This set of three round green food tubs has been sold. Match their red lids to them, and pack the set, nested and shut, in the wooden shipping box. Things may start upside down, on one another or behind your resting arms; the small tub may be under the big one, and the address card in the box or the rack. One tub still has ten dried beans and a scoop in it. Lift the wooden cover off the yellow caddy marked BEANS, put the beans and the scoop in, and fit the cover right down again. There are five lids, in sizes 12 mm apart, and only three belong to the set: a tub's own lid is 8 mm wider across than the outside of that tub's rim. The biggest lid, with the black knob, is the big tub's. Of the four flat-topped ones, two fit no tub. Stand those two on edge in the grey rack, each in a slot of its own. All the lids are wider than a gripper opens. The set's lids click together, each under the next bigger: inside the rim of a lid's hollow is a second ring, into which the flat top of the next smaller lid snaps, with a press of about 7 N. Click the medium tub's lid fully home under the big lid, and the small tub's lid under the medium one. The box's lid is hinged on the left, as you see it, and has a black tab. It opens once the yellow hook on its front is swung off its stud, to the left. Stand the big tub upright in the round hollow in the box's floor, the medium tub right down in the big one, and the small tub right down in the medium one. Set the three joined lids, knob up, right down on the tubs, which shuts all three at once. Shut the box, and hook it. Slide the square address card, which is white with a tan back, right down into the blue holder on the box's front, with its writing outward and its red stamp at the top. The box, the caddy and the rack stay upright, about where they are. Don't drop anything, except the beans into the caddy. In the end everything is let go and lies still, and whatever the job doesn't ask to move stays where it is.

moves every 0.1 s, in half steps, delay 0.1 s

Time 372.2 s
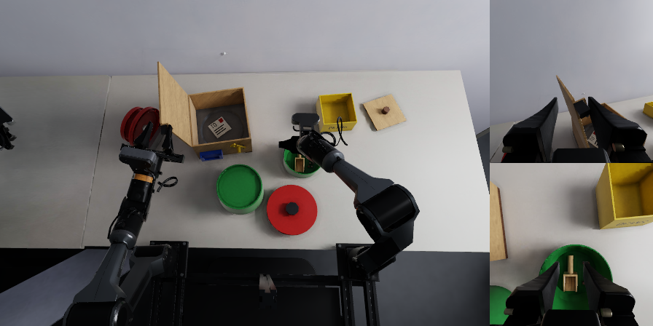C572 R537737343503593538600500493036 L435679338520495598598508480046

hold
hold
hold
hold
R497516500
R497534500497498500500
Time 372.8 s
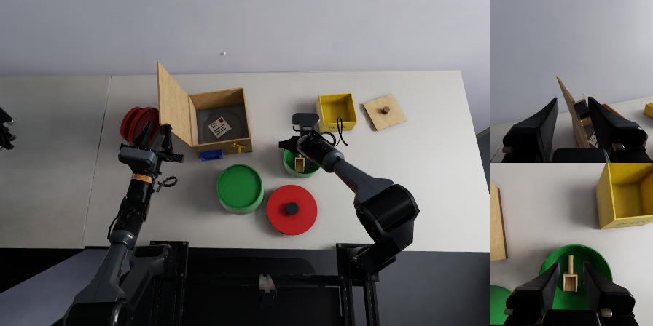C572 R537737343503593538600500493036 L435678338520494598598508480046

R499548499
R502554496
R503550494
R503542494
R503528494
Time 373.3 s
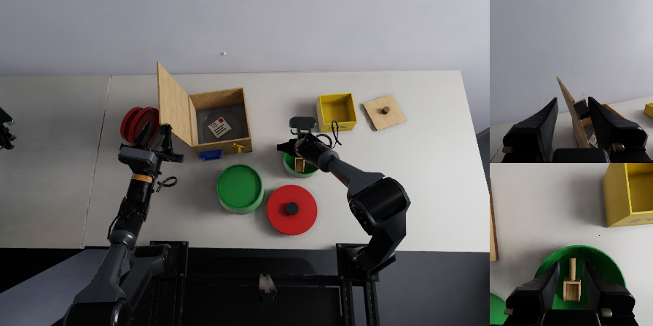C572 R536746343502593537600500495036 L435678338520494598598508480046

R505524493
R505522493
R505524493
R505524493
R505524493
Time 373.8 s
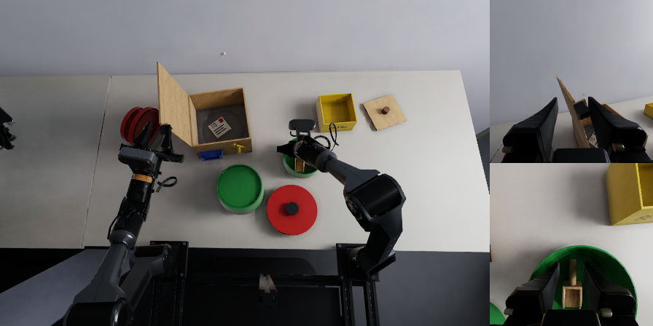C572 R535749343502593538600500495036 L435678338520494598598508480046

R506522492
R506516492
R506512492
R505508493
R506508492
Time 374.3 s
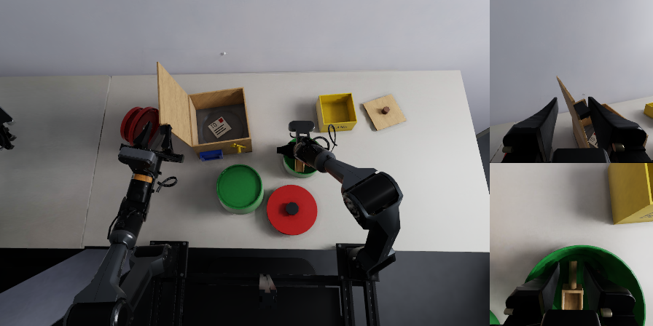C572 R535751343502593538600500495036 L435678338520494598598508480046

R506508492
R505506493
R505506493
R502504496
R502502496
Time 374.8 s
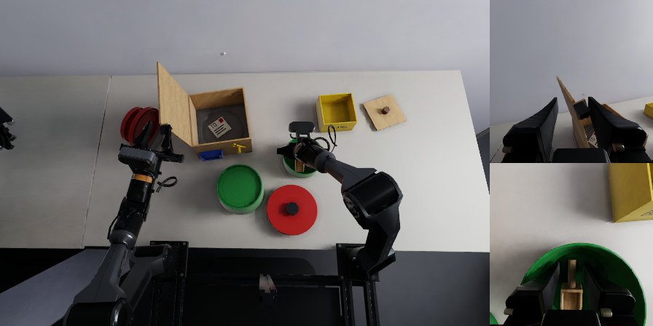C572 R536752343502593537600500494036 L435678338520494598598508480046

hold
hold
R500498500501500501464
R500498500503500500464
R500498500503500500480
